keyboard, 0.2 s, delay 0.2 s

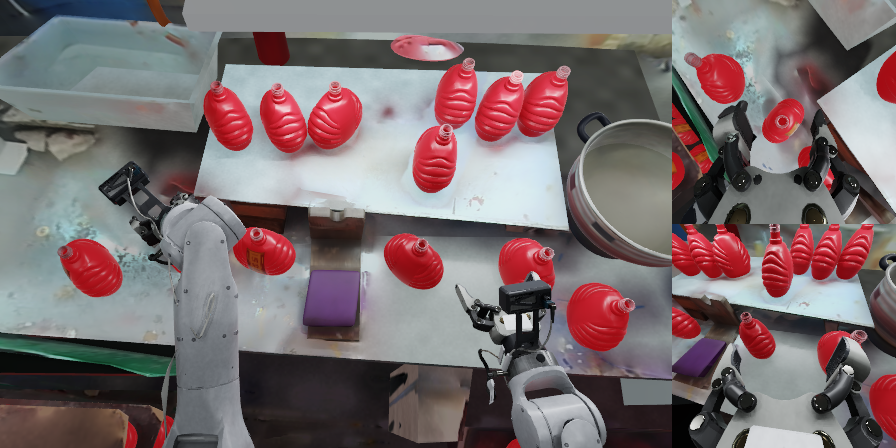R 273 720 213, -15 25 96, 99 1 16, 121. L -327 722 340, -57 67 47, 64 1 77, 80. Camera 923, 0 92 40, 100 0 0

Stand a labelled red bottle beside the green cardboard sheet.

L> d1 f15 s2 x25
